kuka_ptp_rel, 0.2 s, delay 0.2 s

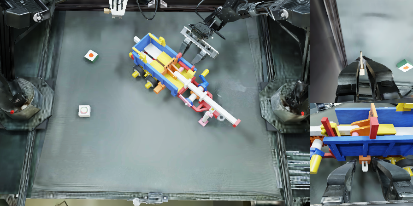R joints -50 25 25 69 75 -140, 139 -94 70, -67 61 -42, 67 74 1, 33. L joints 44 26 -10 11 73 38, 355 159 88, 13 12 -98, -99 -2 -14, 3. Camera -362 5 993, 35 0 -93, 1 -100 0

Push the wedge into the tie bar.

L: PTP_REL {A1 -3.18, A2 -1.98, A3 1.25, A4 4.27, A5 0.67, A6 3.41}
L: GRIP(0.0)
